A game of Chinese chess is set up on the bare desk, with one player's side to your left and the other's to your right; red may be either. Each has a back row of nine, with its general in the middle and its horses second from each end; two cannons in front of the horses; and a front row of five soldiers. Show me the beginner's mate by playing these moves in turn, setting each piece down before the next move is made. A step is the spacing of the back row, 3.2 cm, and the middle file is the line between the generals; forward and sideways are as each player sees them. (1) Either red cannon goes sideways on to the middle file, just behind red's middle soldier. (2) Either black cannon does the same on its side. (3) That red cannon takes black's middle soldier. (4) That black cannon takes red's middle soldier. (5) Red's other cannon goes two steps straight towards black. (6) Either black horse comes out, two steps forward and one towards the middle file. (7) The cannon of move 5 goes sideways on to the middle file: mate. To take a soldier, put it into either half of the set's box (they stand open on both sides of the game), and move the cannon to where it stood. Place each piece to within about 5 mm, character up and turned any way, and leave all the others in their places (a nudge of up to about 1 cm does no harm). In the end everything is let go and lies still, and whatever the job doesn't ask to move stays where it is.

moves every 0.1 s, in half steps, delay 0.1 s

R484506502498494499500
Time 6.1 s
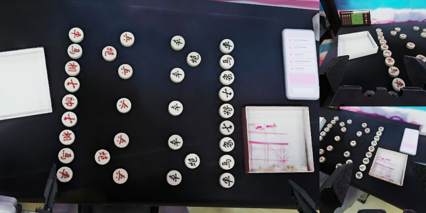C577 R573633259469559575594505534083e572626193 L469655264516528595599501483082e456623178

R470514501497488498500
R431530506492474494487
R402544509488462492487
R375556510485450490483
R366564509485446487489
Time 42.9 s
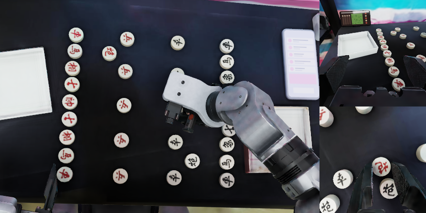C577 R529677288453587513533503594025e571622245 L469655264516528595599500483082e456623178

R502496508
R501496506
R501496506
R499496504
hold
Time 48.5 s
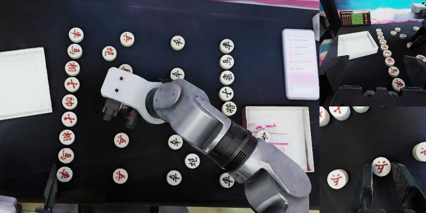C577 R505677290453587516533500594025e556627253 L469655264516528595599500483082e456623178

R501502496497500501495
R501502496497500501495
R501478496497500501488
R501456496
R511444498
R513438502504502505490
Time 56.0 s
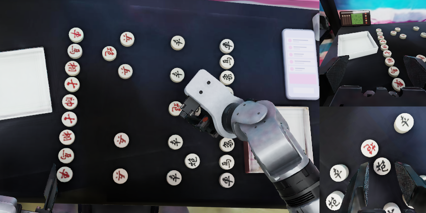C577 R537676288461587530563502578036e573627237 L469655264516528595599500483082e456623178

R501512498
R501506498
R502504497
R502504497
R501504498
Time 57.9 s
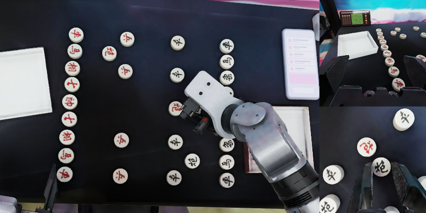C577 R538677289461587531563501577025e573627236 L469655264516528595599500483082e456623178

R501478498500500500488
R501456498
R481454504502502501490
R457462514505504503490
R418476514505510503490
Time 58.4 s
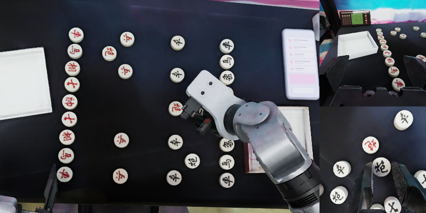C577 R536672287462588529564503577025e570628239 L469655264516528595599500483082e456623178

R390482517504516501490
R373486516506520499490
R382494517503524495490
R416502513503518495490
R439508507499510497490
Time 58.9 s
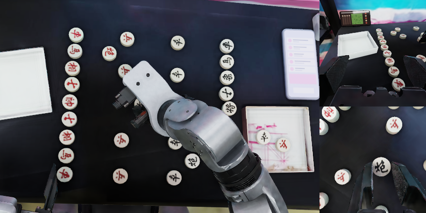C577 R509671289466588535574502567025e552636246 L469655264516528595599500483082e456623178

R470512509503506499505
R482514509
R491512510506500502500
R492512509506498502500e518492505
R490504508506498502500e517490507
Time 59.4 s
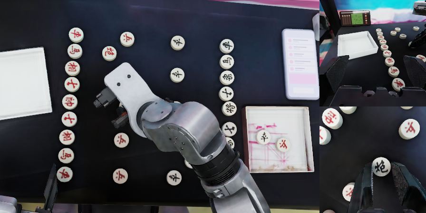C577 R508676290469588535576501565025e548637246 L469655264516528595599500483082e456623178

R485498504504498505500
R483494503
R488494504
R489494502
R491494503
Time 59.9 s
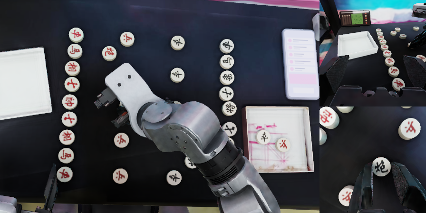C577 R507677290468588536576501565025e550636247 L469655264516528595599500483082e456623178

R492494502
R493494503
R495494504
R495496504
R498498503
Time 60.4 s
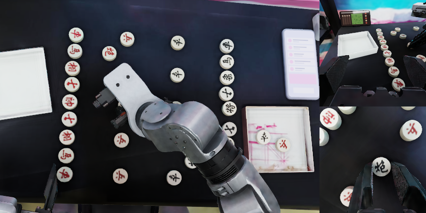C577 R506676290468587536576501565025e550636247 L469655264516528595599500483082e456623178

hold
hold
hold
hold
R500500500501500498514
R500498500501500498511
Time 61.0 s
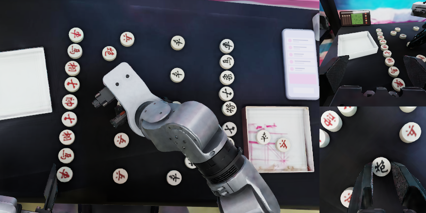C577 R506676290467587537576501565029e549636247 L469655264516528595599500483082e456623178

R503478499500500500506
R503458499
R495462511501506503500
R491478520501514503500e486488517
R485492555503534502500e468486522
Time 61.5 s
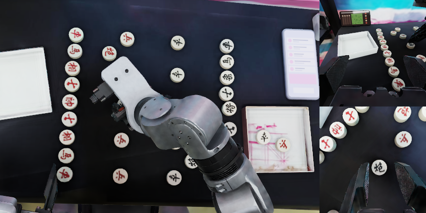C577 R505670293469586539578500563035e545635249 L469655264516528595599500483082e456623178

R475498577504552505500
R471504594506562506500
R484510603508568503500
R497514580506552499500
R502518554504536498500
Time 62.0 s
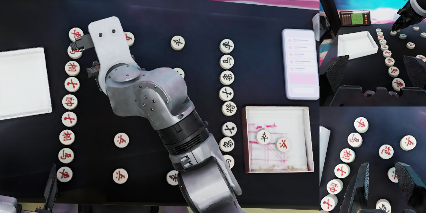C577 R497670311483583553596502528035e534630254 L469655264516528595599500483082e456623178

R508520527502520497500
R502520511501508498500
R501510503
R499504502
hold
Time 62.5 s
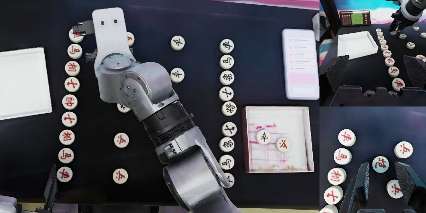C577 R499673315489583554598500518035e530627256 L469655264516528595599500483082e456623178

hold
hold
hold
hold
hold
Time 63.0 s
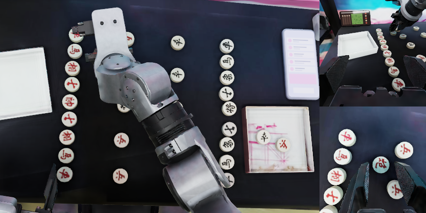C577 R499673315490583554598500519035e530627256 L469655264516528595599500483082e456623178

hold
R499510502
R501522503
R501522503
R502516501
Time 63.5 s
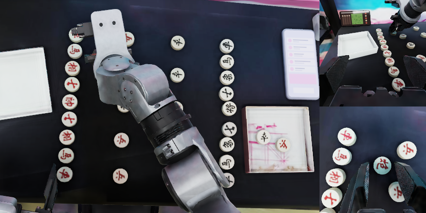C577 R499676315489583555598500519035e529627256 L469655264516528595599500483082e456623178

R502508501
hold
hold
hold
hold
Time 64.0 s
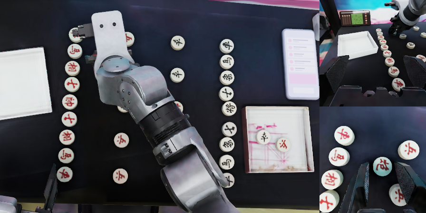C577 R499677315489583555598500519035e529627256 L469655264516528595599500483082e456623178

R501500498500500500484
R501500498500500500484
R501500498500500500491
R500502500500500500495
R500500500500500500495
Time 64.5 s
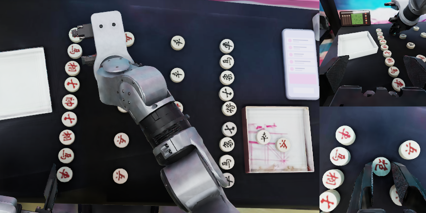C577 R499677315489583555598500520025e529627256 L469655264516528595599500483082e456623178

R502502501500502500495
R501480498500500500488
R503458499
R510456500499504502490
R526468498499510502490
R557482498501518503490
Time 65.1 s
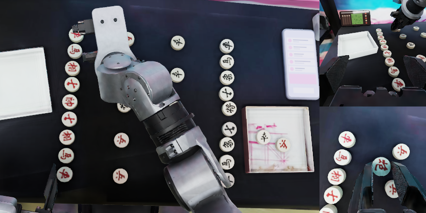C577 R501671315492583555599499517025e531628255 L469655264516528595599500483082e456623178

R582490497501526503490
R572498500501522503490
R548504501502516504490
R523514501501508503506
R509520501
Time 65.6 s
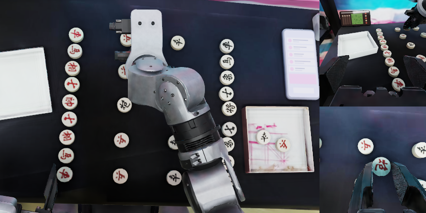C577 R515672314499583555600499503025e537632253 L469655264516528595599500483082e456623178

R502520504
R502520501
R503514499
R503510499
R502506501
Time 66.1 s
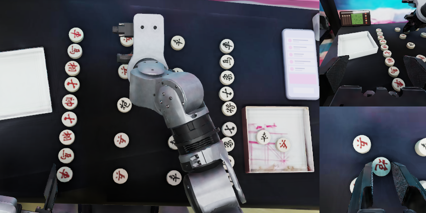C577 R515676314499583556600500502025e537633252 L469655264516528595599500483082e456623178

R502504501
hold
hold
hold
R502500501500500500514
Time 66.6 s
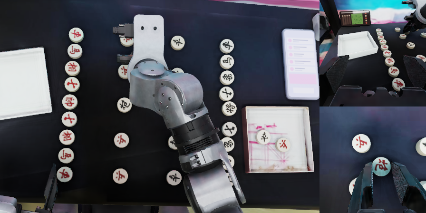C577 R515676314499583556600500502025e537633252 L469655264516528595599500483082e456623178

R502498501500500500511
R502478501500500500506
R500458500
R513460499502496501500
R526476498499492502500
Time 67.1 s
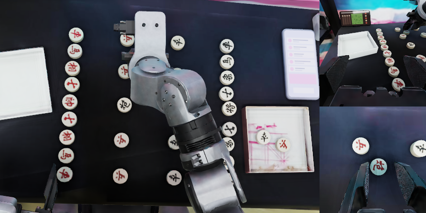C577 R516671315500583556600499502035e540632253 L469655264516528595599500483082e456623178

R561490495496482502500
R585496492492476502500
R606498490491468503500
R607500485489464505500
R607504485489464502500
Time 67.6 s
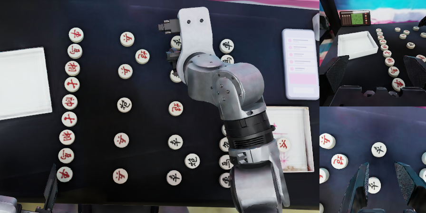C577 R539670314491585551598499519035e555628253 L469655264516528595599500483082e456623178

R599506490492466502500
R577510494494476501500
R555512496494486501500
R524512500499494502500
R518512502
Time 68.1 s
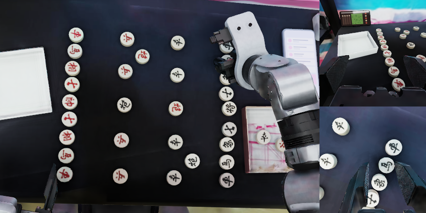C577 R553672312482588544593501537035e567620251 L469655264516528595599500483082e456623178

R512506503
R511502502
R506498502
R506498502
R506498502
